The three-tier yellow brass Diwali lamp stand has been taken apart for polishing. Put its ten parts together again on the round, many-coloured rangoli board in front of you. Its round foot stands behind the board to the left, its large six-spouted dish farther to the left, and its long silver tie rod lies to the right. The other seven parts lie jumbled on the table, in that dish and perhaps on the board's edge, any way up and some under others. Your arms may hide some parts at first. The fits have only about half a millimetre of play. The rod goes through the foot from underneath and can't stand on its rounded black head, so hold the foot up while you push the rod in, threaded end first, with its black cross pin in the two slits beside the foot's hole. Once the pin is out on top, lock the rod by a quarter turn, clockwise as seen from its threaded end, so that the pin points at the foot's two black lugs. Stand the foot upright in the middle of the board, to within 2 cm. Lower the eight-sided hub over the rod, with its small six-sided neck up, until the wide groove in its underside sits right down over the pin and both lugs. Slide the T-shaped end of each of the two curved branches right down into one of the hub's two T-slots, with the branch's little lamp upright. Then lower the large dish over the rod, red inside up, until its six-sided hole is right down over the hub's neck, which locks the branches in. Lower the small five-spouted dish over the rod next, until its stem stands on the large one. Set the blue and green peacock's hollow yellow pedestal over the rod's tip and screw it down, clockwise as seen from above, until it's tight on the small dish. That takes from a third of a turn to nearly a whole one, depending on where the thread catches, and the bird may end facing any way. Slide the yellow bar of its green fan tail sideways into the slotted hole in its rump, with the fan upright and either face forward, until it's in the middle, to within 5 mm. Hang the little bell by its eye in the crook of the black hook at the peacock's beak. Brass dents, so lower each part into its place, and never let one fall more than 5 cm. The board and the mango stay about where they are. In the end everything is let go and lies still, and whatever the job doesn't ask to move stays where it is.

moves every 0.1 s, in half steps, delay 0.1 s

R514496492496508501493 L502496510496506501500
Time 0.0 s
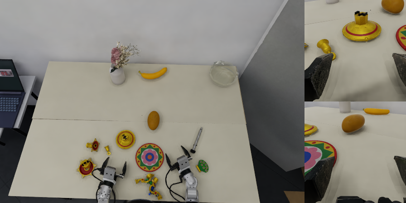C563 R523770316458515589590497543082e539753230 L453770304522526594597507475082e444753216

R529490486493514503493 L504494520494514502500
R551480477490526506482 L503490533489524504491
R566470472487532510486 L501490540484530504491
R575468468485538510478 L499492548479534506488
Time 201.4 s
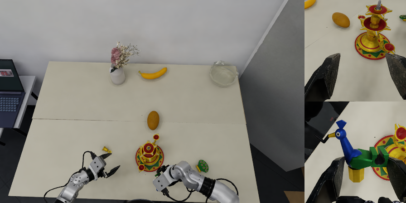C563 R506750279453588493446478581052e564707255 L456740297571543556562500421061e409710229

R494464533488526541490
R494462535488526541490
R496462534488526541490
R497462536488526541490
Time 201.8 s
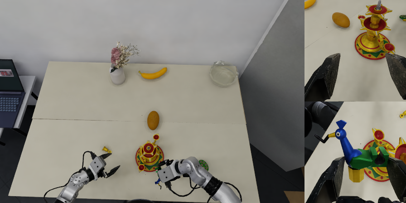C563 R505744284433574495464474589052e566708252 L456740297571543556562500421061e409710229

R497460536488526541490
R498460538488528541490
R499460535489528543490
R500460537491528542490
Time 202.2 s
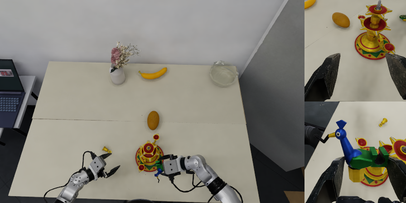C563 R504738289418557501484475595052e567710250 L456740297571543556562500421061e409710229

R500458537490526540490
R500458539490526540490
R495462541489526543490
R489466543489528543490
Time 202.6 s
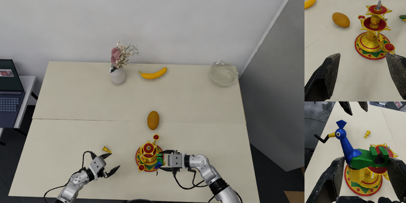C563 R504732295408538512504480598052e567712249 L456740297571543556562500421061e409710229

R479472551489528543490
R473478556488528541490
R482486542491520527490
R485494538493516520490
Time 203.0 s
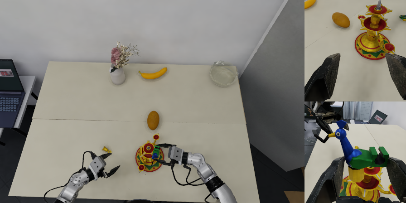C563 R499728303404517524522489597052e565717252 L456740297571543556562500421061e409710229

R484498534494514517490
R479498534495512519490
R486498529497512514490
R490496523498510512490
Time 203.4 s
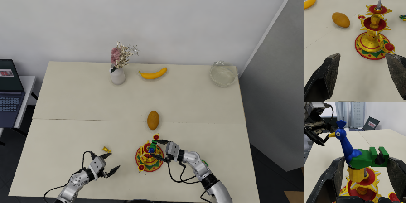C563 R495728308405508530530495595052e562721255 L456740297571543556562500421061e409710229

R492496518499508509490
R491498516497506510490
R490496517499506509490
R490496517499506509490
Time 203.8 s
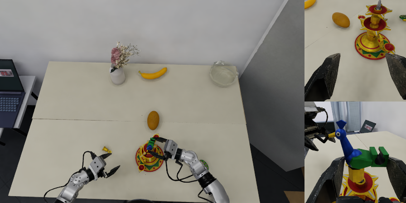C563 R494729311406505533533498594052e560723256 L456740297571543556562500421061e409710229

R491496516499506509490
R494498513498504507490
R497496508
R500496504
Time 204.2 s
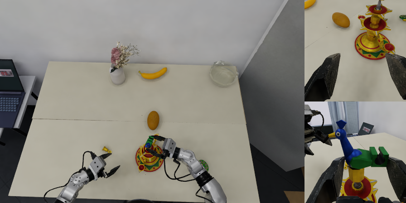C563 R492729313407502536536500593052e558725257 L456740297571543556562500421061e409710229

R499494503
R499496503
R498496501
R500496500
hold
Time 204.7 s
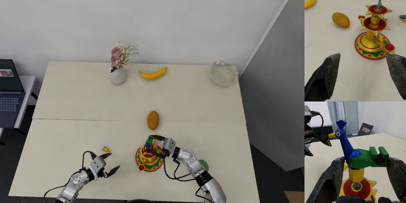C563 R492729314407501536536501593052e558725258 L456740297571543556562500421061e409710229

hold
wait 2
R500508500
R500514500
R500522500
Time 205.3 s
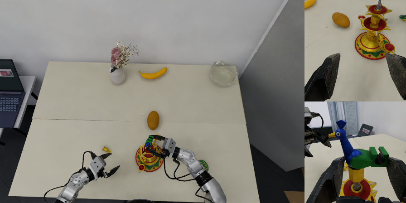C563 R492728314407500536536501593052e558725258 L456740297571543556562500421061e409710229

R502528499
R502528499
R500528500
R500528500501502497490
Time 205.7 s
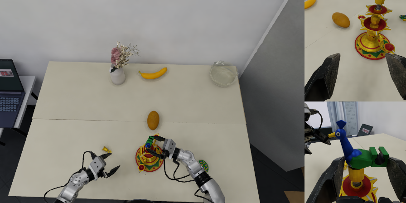C563 R492732314407499537537501593052e557727257 L456740297571543556562500421061e409710229

R502526499
R503518501501508497490
R503512501499514498490
R501508497499524498490
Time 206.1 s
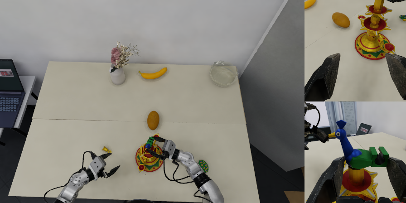C563 R492734314408499539539501592052e557729256 L456740297571543556562500421061e409710229

R503508497499532498490
R505508496499538498490
R506508498499542498490
R506508498500542496490
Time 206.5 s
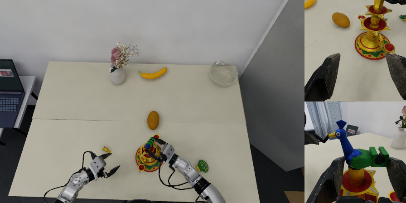C563 R492734314418498557557502582052e559730253 L456740297571543556562500421061e409710229

R505508496500542496490
R504508494499542496490
R502508495499544496490
R502508495499544496490
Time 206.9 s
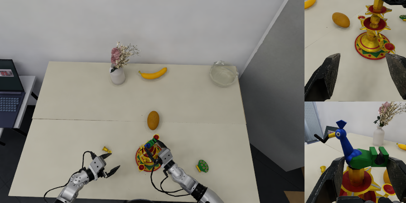C563 R494734315436499577577502564052e558733250 L456740297571543556562500421061e409710229

R504508494500544496490
R505508491500544496490
R505506491500544496490
R505506491500544496490
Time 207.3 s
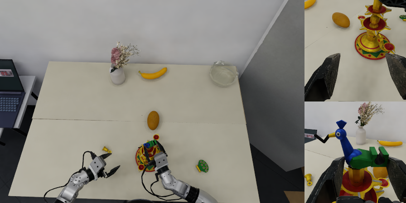C563 R494734314459499591591503541052e553738251 L456740297571543556562500421061e409710229

R505506491500544494490
R503506492500542494490
R503506492500542494490
R503504492502542493490
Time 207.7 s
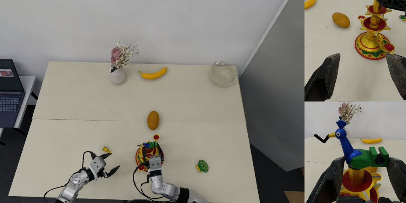C563 R495735314485501599599503515052e544743253 L456740297571543556562500421061e409710229

R505504491502540493490
R504504494502532493490e442524489
R502504495502526493490e450522481
R505504496502516493490
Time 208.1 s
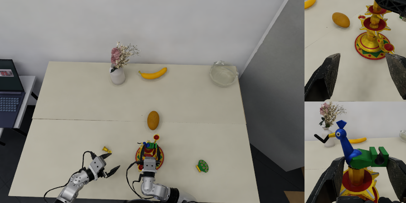C563 R495735313507501600600503493052e534747254 L456740297571543556562500421061e409710229

R503504497502508493490
R500504496
R499504496
R499504496
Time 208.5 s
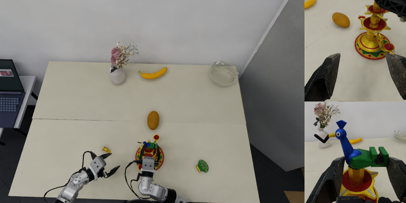C563 R496735313511501599599502489052e531748253 L456740297571543556562500421061e409710229

R499504496
R499504496
R499504496
R497504497
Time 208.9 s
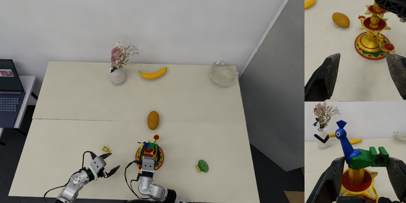C563 R496735313512500599599501488052e531748252 L456740297571543556562500421061e409710229

R497504499
hold
hold
hold
R499502498498500501529
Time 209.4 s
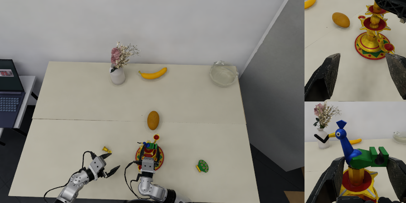C563 R496735313512500599599500488052e531748252 L456740297571543556562500421061e409710229

R500502500498500501529
R497500486500498500523
R493494472501498502505e489516472
R493492449e485522457
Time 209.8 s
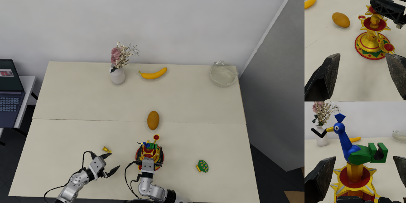C563 R496737311512502599599499488079e531749251 L456740297571543556562500421061e409710229

R495484438505498502500
R504474451509484501500
R510472466507470502500
R518472480505460502492e577490476
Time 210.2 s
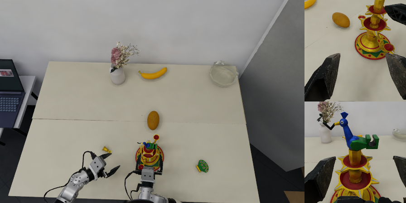C563 R496736303508501600600498492079e532752244 L456740297571543556562500421061e409710229

R516472487502454506492e584480473
R522470491504454505491
R523466493505452507494
R520464492504452509492
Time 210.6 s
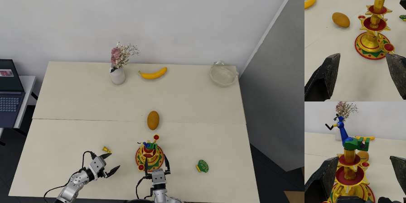C563 R501734301482502598598496518069e548747239 L456740297571543556562500421061e409710229

R520462492504452509495
R519462493504452509493
R519462494506452509495
R516468502506454509494
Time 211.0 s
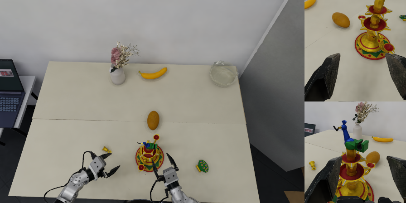C563 R505732299455504589589498545060e563736233 L456740297571543556562500421061e409710229

R514472507507454506500
R508478514507456506500e517462510
R503486518505458502500
R496494523505458502500
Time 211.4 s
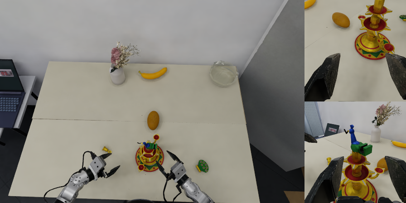C563 R506729300431501573573499569055e567728232 L456740297571543556562500421061e409710229

R490504523501456502500
R491508525501456502500
R491510527500458500500
R493514526500460500500
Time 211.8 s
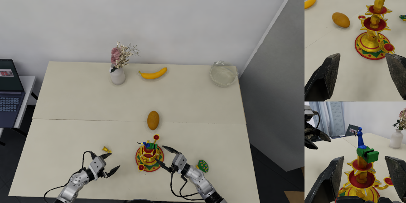C563 R503730303414499551551499586055e566728240 L456740297571543556562500421061e409710229

R495512526499464498500
R499508520501474497500
R502504516501478497500
R500500515504480499500
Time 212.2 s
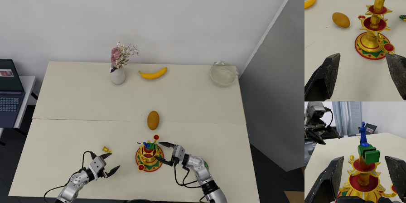C563 R501733306405499531531501595055e561730249 L456740297571543556562500421061e409710229

R498496518504480500500
R501494514504484500500
R504494516504486500500
R501494514504484500500
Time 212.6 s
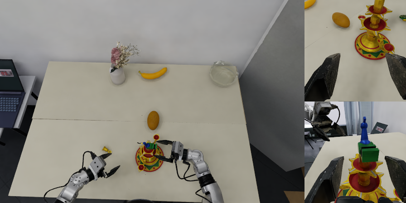C563 R500735308402500518518501598055e557731255 L456740297571543556562500421061e409710229

R501490513505490502500
R506490509504496500500
R507486506507500502500
R504484505507500502500
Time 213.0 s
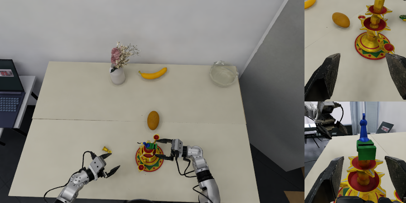C563 R499736309401500512512502599055e554730258 L456740297571543556562500421061e409710229

R502480506507500502500
R502480506505500502500
R502484506
R503488503
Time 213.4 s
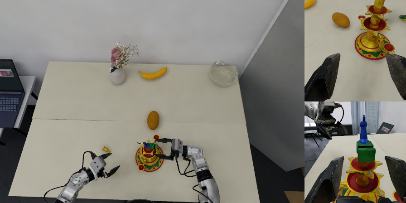C563 R499735309401500512512500599055e554730259 L456740297571543556562500421061e409710229

R503492503
R501494502
hold
hold
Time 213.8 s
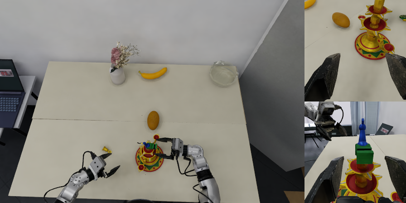C563 R500734310401499512512499599055e554730259 L456740297571543556562500421061e409710229

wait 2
R484500502
R469500504
R470502501
R470508499
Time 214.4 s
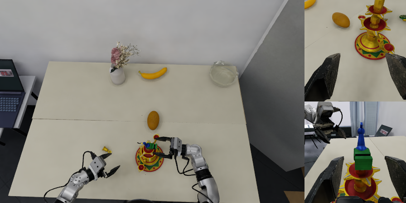C563 R497733310401498513513499599055e553730260 L456740297571543556562500421061e409710229

R471508498499496496500
R470506499
R478508498
R482510498
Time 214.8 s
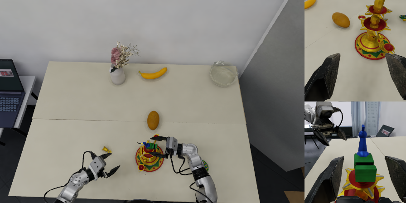C563 R493733311401498512512500599055e551730261 L456740297571543556562500421061e409710229

R482508498
R482506498
R482506498
R480506497
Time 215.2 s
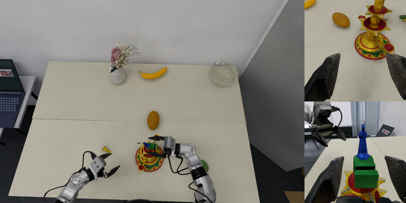C563 R491733311401498512512500599055e550730262 L456740297571543556562500421061e409710229

R484506498
R488506496
R492506497
R492506497
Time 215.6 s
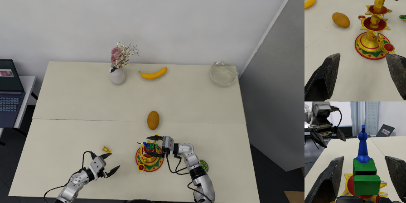C563 R489733311401499512512500599055e550731262 L456740297571543556562500421061e409710229

R494506496
R494506496499498498460
R497506497500498500460
R497504497500498500460
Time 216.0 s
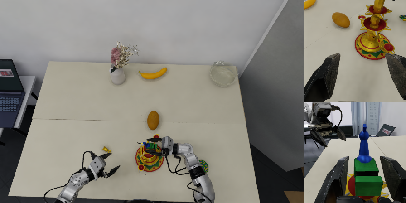C563 R489733311401499511511500599033e549731262 L456740297571543556562500421061e409710229

R499502498500500500476
R500502500500500500476
R500502500500500500475
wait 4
R501502502500508500490
R501502502500516500490
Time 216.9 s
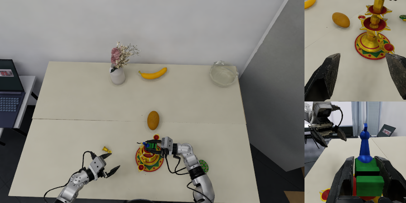C563 R488733311401499511511499599026e550731262 L456740297571543556562500421061e409710229

R501502502497526499490
R501502502496534500490
R501504502496538500490
R501502502496542501490
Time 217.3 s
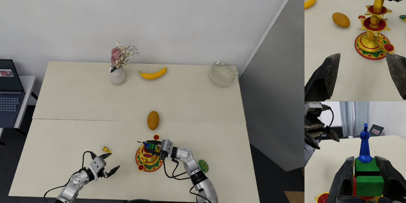C563 R488733312404498527527499596026e553733258 L456740297571543556562500421061e409710229

R501504504498542501490
R501504504497542499490
R501504504499542498490
R503504503499544496490
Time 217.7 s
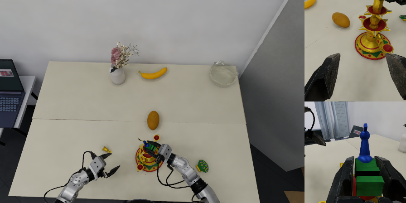C563 R488733313414497551551500586026e555736252 L456740297571543556562500421061e409710229

R506504504499546498490
R506504504497546499490
R508504503497546499490
R508504503499544498490
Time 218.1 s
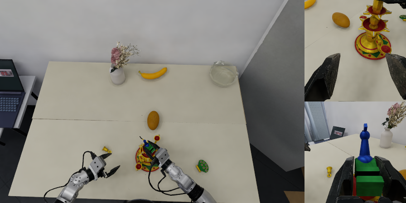C563 R489733314431498572572501569026e554739249 L456740297571543556562500421061e409710229

R509504501499544498490
R509506501499544498490
R509506501499546498490
R508506499499546496490
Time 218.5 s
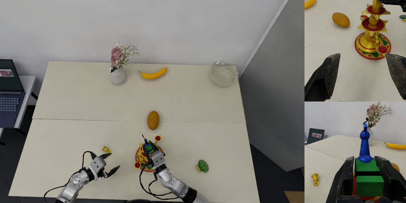C563 R490733315452498588588502548026e548743249 L456740297571543556562500421061e409710229

R510506498499544496490
R509506496499544496490
R509506496499544496490e438524496
R509508496499544496490e436520495
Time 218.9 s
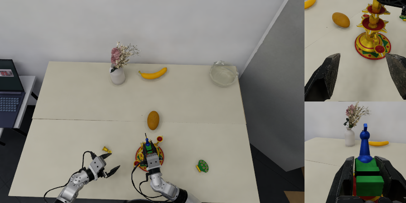C563 R491733315478499598598502522026e539747250 L456740297571543556562500421061e409710229

R507508497499542496490
R507506497499540496490
R505506496499532496490
R504506494499524496490
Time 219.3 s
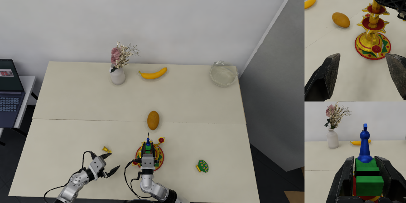C563 R492733316502500600600502498026e529750250 L456740297571543556562500421061e409710229

R502506495501514497490
R500506496499506498490
R500506496
R499506496
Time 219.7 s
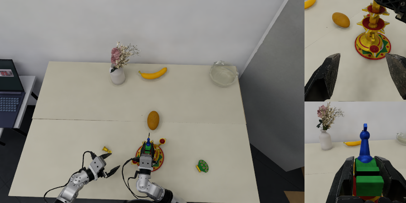C563 R493733316510499599599501490026e526750251 L456740297571543556562500421061e409710229

R499506496
R500506496
R499506496
R499504496
R499504496
R499504496
R499504496
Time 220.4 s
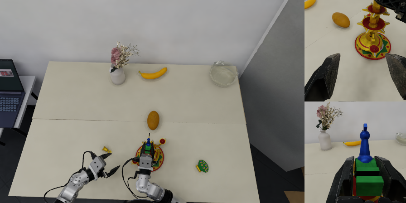C563 R493733315511499599599501489026e526750251 L456740297571543556562500421061e409710229

hold
R497504499
hold
hold
R500502500499500498529
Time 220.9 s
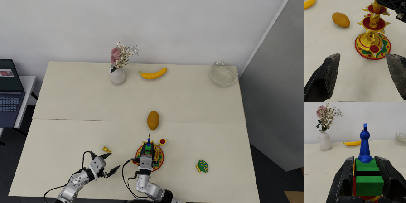C563 R493733315511499599599501489026e526750250 L456740297571543556562500421061e409710229

R500502500499500498529
R498498501501500502523
R500486504506500504505
R500486504506500504500
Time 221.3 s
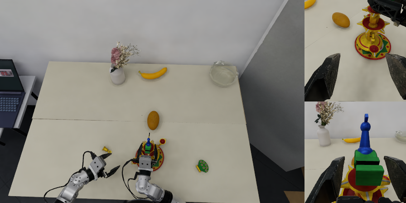C563 R493736315511501599599499489053e526750250 L456740297571543556562500421061e409710229

R501490502
R503494501
R499496487
R498498473
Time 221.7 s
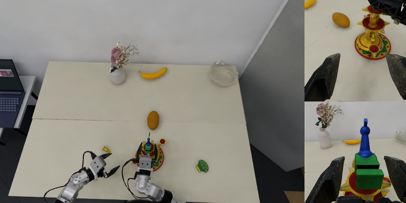C563 R493735315511500599599500489053e526750250 L456740297571543556562500421061e409710229

R495494461
R496490458501496504500
R498482479503494507500
R501476497504494509500e496504489
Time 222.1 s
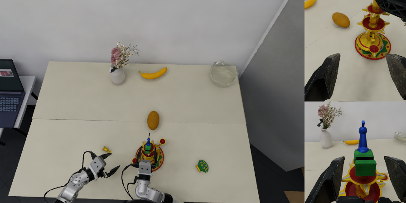C563 R492733310510499599599502490053e526751248 L456740297571543556562500421061e409710229

R503476512504494509500e494502496
R508474516504494511500
R507474519506494510500
R505474517505494513500
